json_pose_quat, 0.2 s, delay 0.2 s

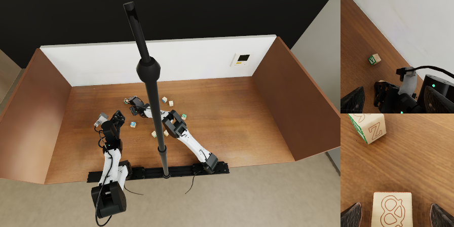R 484 220 27, 62 36 -70, 51 -86 1, 62. L 313 297 211, 96 11 -25, 27 -64 72, 61. Camera -171 0 995, 52 -3 -86, -7 -100 0
{"right": {"position": [0.484, 0.220, 0.027], "rotation": [0.098, -0.888, -0.247, -0.375], "gripper": 0.062}, "left": {"position": [0.313, 0.297, 0.211], "rotation": [0.215, 0.703, 0.364, 0.572], "gripper": 0.061}}

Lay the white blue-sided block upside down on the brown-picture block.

{"right": {"position": [0.488, 0.225, 0.022], "rotation": [0.107, -0.885, -0.248, -0.379]}, "left": {"gripper": 0.062}}
